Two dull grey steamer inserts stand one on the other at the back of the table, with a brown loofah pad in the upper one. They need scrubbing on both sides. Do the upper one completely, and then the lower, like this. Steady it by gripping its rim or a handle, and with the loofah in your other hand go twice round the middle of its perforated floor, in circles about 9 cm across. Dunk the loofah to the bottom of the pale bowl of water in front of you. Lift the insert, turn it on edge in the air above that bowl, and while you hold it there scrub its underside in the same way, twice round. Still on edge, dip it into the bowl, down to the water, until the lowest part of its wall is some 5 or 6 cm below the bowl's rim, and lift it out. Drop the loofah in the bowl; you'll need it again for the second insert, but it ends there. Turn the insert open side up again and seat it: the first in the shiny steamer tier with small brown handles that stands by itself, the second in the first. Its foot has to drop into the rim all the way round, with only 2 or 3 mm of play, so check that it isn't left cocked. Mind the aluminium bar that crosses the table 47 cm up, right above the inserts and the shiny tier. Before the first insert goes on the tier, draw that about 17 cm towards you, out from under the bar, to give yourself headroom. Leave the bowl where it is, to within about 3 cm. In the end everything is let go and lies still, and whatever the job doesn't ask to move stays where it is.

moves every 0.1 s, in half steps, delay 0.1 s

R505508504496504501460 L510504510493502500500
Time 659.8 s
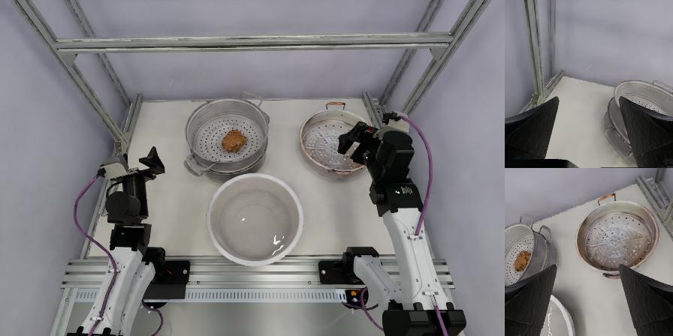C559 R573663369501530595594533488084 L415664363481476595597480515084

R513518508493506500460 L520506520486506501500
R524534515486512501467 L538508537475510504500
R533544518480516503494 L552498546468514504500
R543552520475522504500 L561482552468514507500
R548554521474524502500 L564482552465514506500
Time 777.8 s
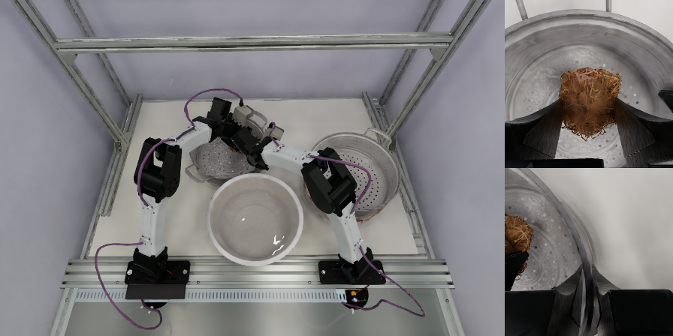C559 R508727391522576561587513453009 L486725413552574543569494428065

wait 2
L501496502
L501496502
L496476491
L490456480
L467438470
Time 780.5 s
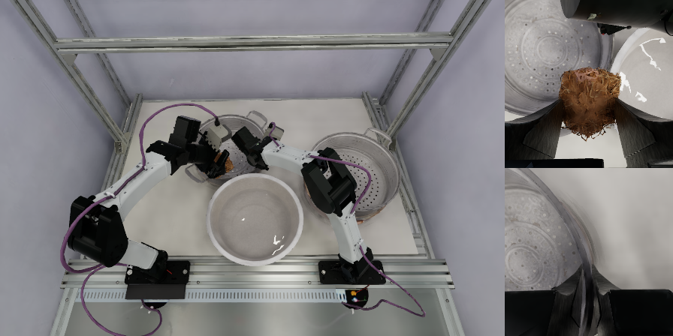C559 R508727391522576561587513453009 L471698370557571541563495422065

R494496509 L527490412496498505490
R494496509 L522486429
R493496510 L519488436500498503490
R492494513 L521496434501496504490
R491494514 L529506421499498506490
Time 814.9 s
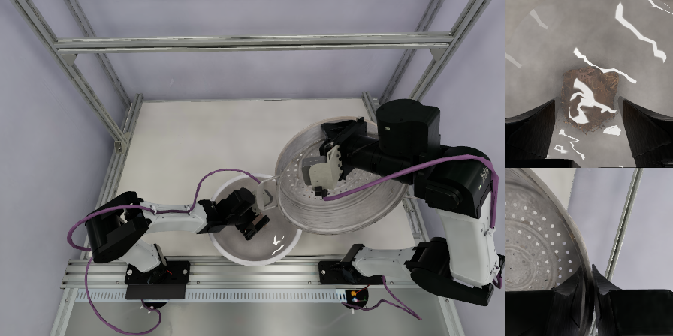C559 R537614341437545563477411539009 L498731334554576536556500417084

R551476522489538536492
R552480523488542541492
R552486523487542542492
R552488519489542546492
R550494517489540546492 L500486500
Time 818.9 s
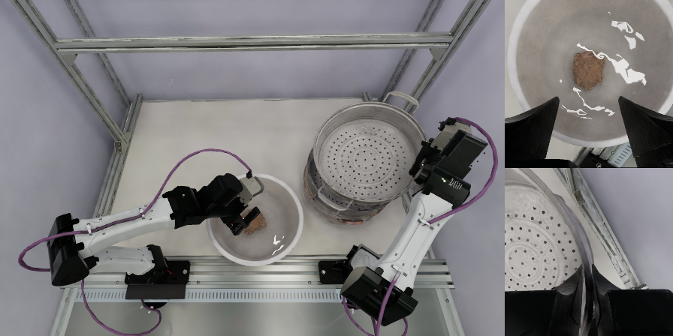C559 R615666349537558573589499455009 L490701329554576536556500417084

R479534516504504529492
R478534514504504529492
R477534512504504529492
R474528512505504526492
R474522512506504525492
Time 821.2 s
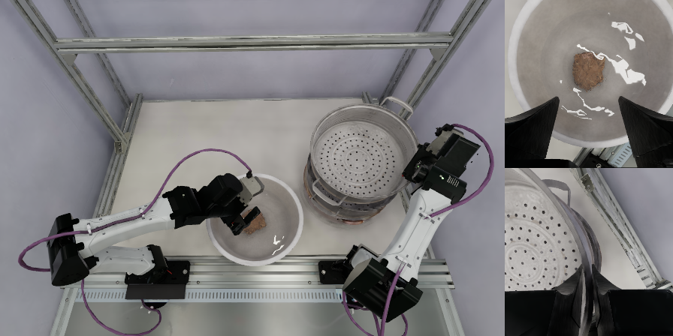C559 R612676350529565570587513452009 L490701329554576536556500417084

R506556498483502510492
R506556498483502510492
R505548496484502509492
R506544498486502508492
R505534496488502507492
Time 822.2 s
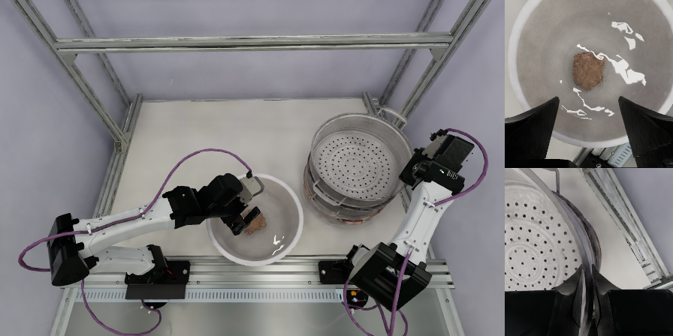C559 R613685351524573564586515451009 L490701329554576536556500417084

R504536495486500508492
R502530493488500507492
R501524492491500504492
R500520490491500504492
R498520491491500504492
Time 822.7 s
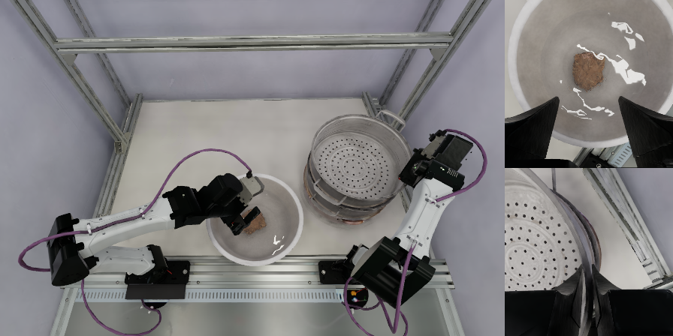C559 R613687352523575562586515450009 L490701329554576536556500417084

R498520491491500504492
R498520491491500504492
R497516490492500503492
R497512490494500502492
R496508491
R496508491
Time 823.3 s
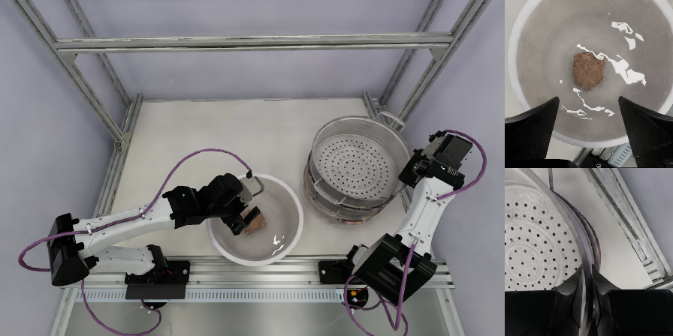C559 R614689351522576561585515450009 L490701329554576536556500417084

R496508491
R496508491
R497506492
R497506492
R497506492
R497506492
R497506492
R497506492
R497506492
R497506492
R498506494
R498504494
R498504494
R498504494
R498504494
R499504496
R499504496
R499504496
R499504498498500501532
R500504497498500501532
R500504497498500501528
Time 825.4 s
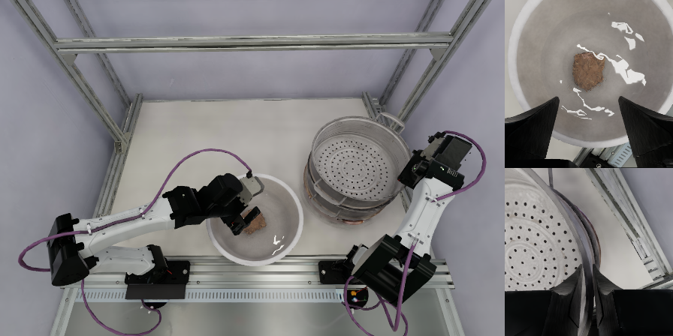C559 R613690350521578559585516450024 L490701329554576536556500417084

R509494508
R514488515505500494500
R514488515507500492500
R514488515507500492500
R512490513505500494500
R510492510504500495500
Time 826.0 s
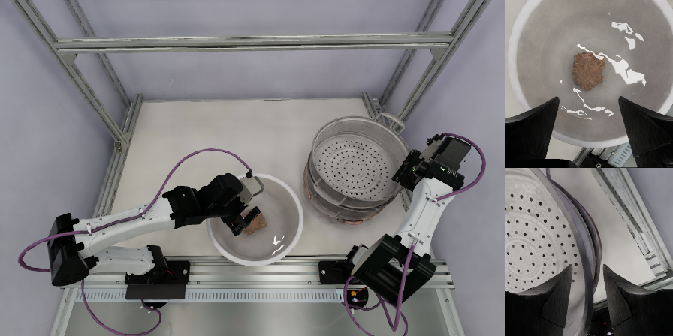C559 R612690350520578559585516449040 L490701329554576536556500417084

R508494507
R505496504
R504498502
hold
hold
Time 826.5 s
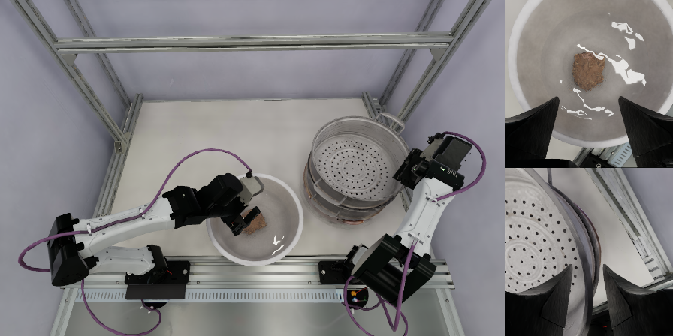C559 R613690350521577560585516450040 L490701329554576536556500417084

hold
R501496502
R500496500
R500496500
R502496499
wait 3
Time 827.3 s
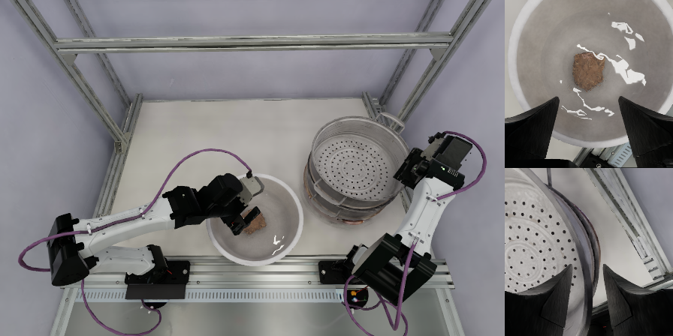C559 R613690351521577560585516450040 L490701329554576536556500417084

hold
hold
R499502498500500500460
R497502500500500500460
R497502500500500500474
R497502500500500500492
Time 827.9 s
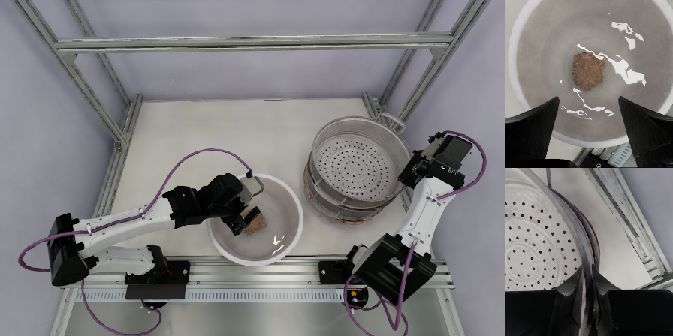C559 R614690351522577559585515449009 L490701329554576536556500417084

R499502498501500502492
R499502498501500502492
hold
R497502500
R497502500
R497502500
R496496498
R498490497503500498492
R495490494
R494490489
R496492491
R496494491
R495496494
R494496495
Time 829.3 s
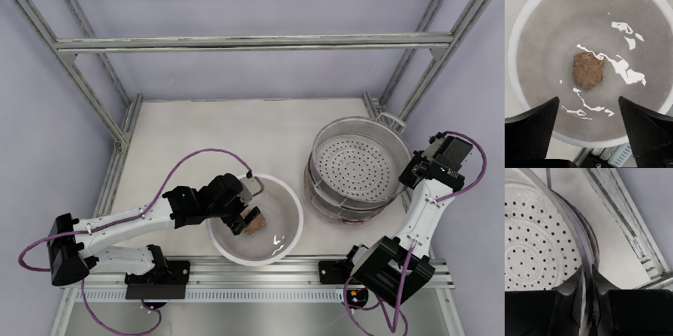C559 R614689350523577560585514449009 L490701329554576536556500417084

R494496495
R494496495
R494498495
R493498498
R494500499
R493502500
R493502500
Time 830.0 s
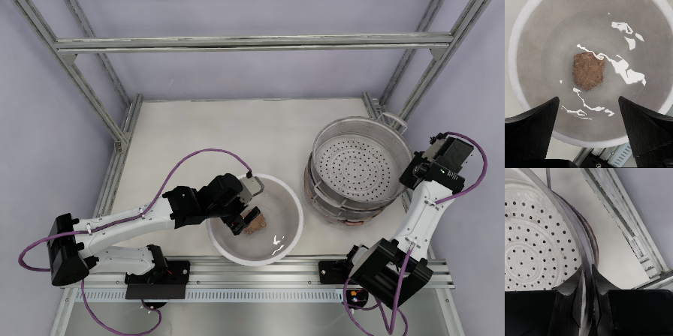C559 R614688349524576560585513449009 L490701329554576536556500417084

R493502500
R493502500
R494502502
R494502502
R496502501
R497500502
hold
R497500502
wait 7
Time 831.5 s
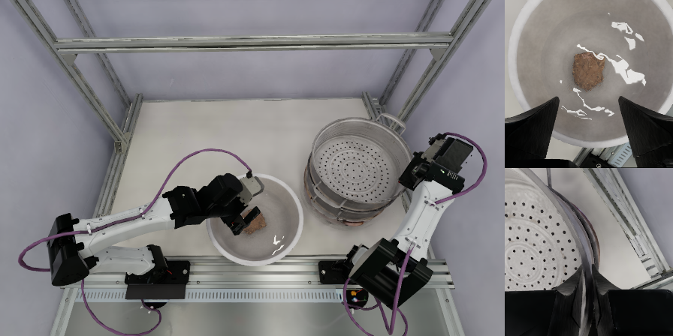C559 R613689349523577560585514449009 L490701329554576536556500417084

R504496505
R504494505
R504496505503502498532
R505494504503502498532
R507496502503504498528
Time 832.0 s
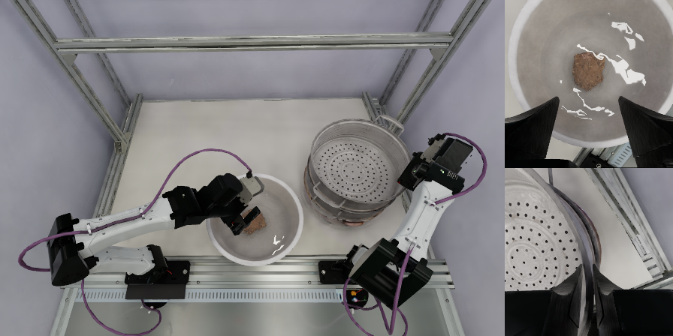C559 R612688349521576561586516451024 L490701329554576536556500417084

R518502497498508494500
R519508496495508494500
R518508494492506493500
R515510494494506495500
R511510494493504498500
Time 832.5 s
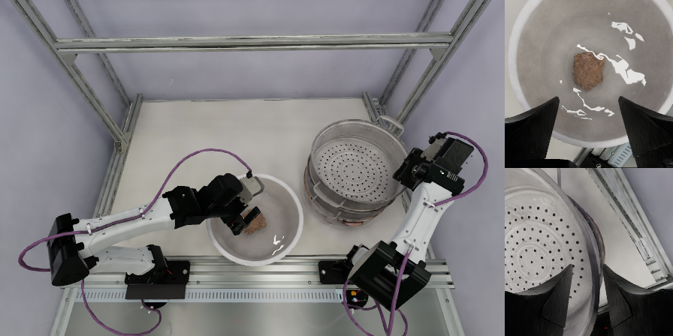C559 R612687350522575563585517451040 L490701329554576536556500417084

R508508497
R503508498
R500504500
hold
hold
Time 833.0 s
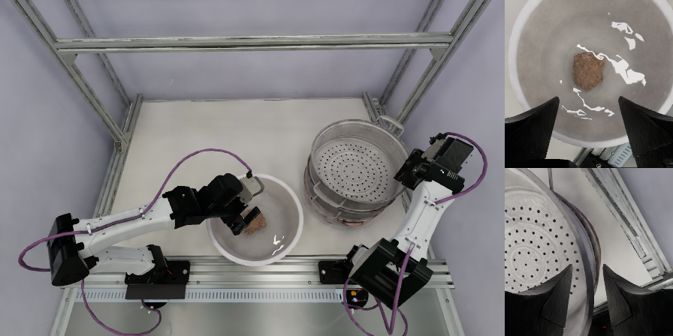C559 R613688349523576561585515449040 L490701329554576536556500417084

hold
R497486492
R492472486
R488452477
R487428470
R485408464
R480402460
R473400458
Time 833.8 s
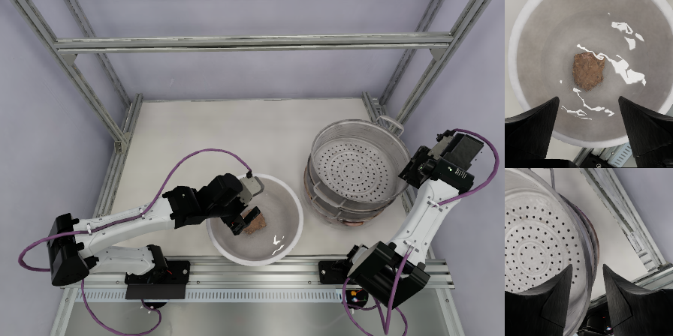C559 R613680346525576560584515447040 L490701329554576536556500417084

R470404457
R470416460497494502500
R472430463495494504500
R475464474495494506500
R480486480495494506500
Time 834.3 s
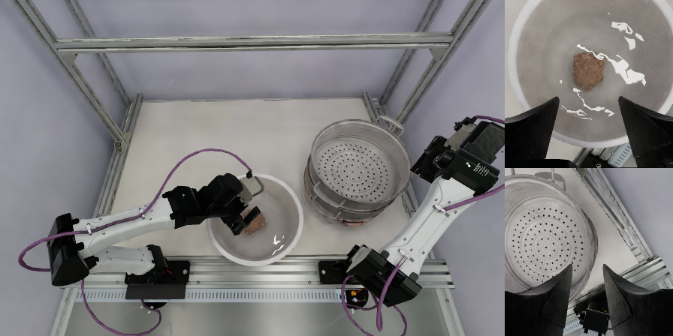C559 R611661341527574561584514447040 L490701329554576536556500417084

R482498486496494505500
R486496491498494504500
R489494496500494503500
R490492497
R494490499
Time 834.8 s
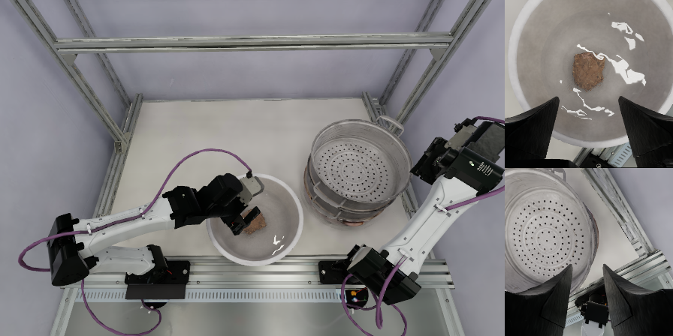C559 R610662339524576560584515447040 L490701329554576536556500417084

R496492501
R497496500
hold
hold
hold
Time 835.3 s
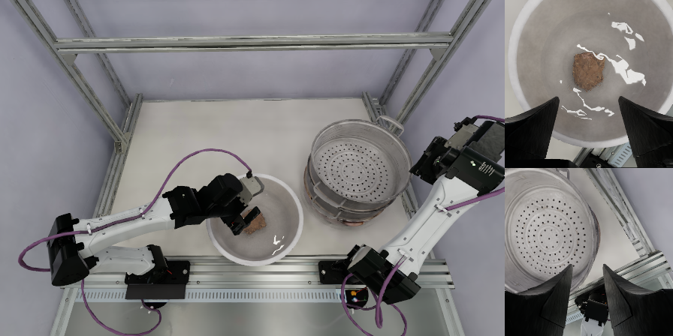C559 R609661339523576561585515449040 L490701329554576536556500417084

hold
hold
hold
hold
hold
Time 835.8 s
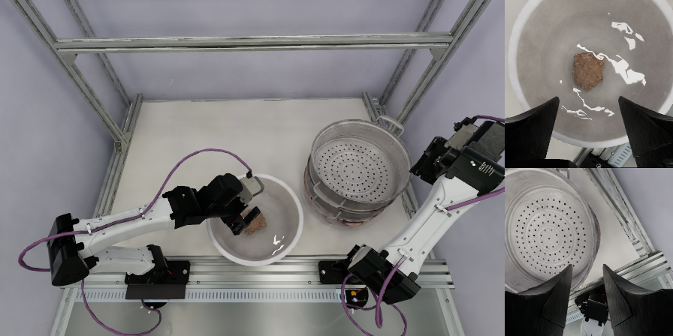C559 R609661339523576561585515449040 L490701329554576536556500417084

hold
hold
hold
hold
hold
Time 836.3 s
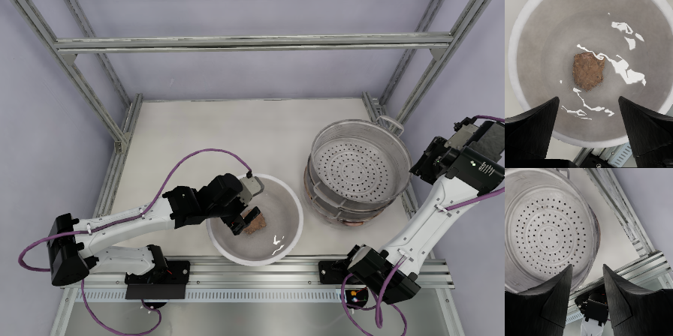C559 R609661339523576561585515449040 L490701329554576536556500417084

done
